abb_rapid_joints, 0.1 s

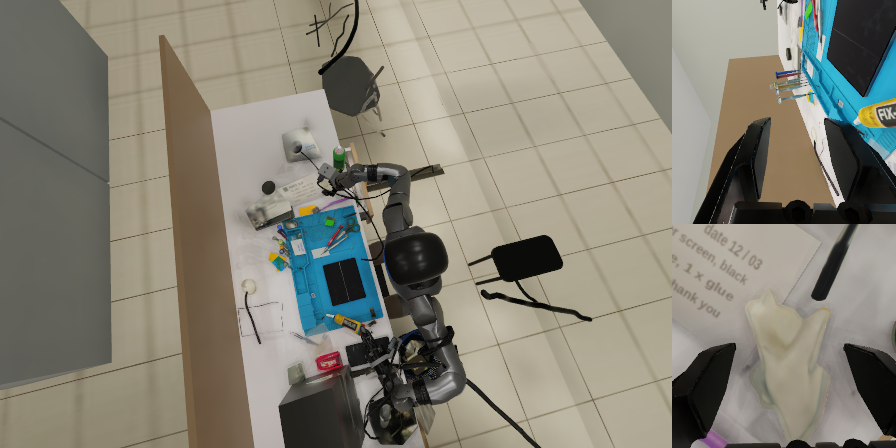R joints 25 -57 -28 -2 96 40 -33, 145 -421 16, 37 -37 -85, -71 -70 0, 77. L joints 21 83 21 -4 59 -72 43, 170 151 148, 25 -95 -20, -1 21 -98, 39. Camera 243 95 1121, -7 -30 -95, -97 24 0
T_ROB_R: MoveAbsJ [24.8,-57.1,-27.9,-1.9,96.0,40.5,-32.7], vmax, fine, tool0;
T_ROB_R: g_MoveTo 77.1;
T_ROB_L: MoveAbsJ [20.8,83.1,20.8,-4.3,58.8,-72.0,43.2], vmax, fine, tool0;
T_ROB_L: g_MoveTo 38.6;

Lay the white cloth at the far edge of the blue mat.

T_ROB_R: MoveAbsJ [22.6,-55.0,-27.5,-0.9,92.1,41.9,-31.6], vmax, fine, tool0;
T_ROB_R: g_MoveTo 78.0;
T_ROB_L: g_MoveTo 39.5;
